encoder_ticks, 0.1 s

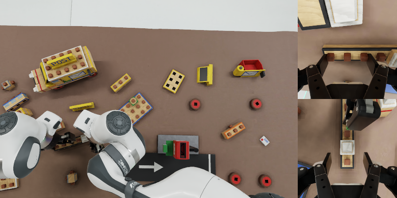R joints 28 39 28 -91 13 144 -67, 417 242 63, -15 48 -86, 96 29 0, 61. L joints -6 -4 -3 -146 -7 129 -17, 381 357 25, -24 -7 -97, 29 -96 0, 77. Camera 450 10 878, 15 -2 -99, 0 -100 2
2372,2495,2366,1011,2194,3686,1289,61,1978,2002,2019,388,1964,3512,1857,77

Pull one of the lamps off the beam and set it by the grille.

2391,2513,2355,1021,2179,3701,1308,62,1978,2002,2019,388,1964,3512,1857,37
